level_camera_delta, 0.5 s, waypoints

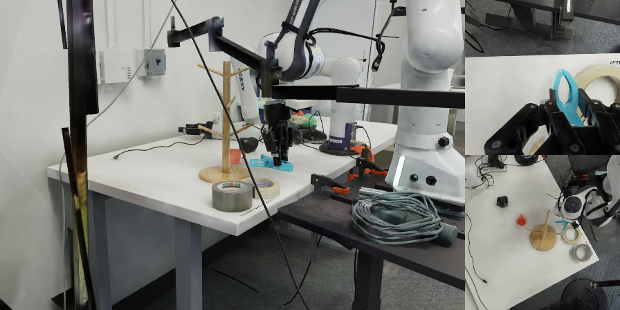R 140 314 1178, 10 99 -10, -60 -2 -80, 33. Camera 391, 0 25 97, 100 -1 0

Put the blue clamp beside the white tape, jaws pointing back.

R515531518498513494467
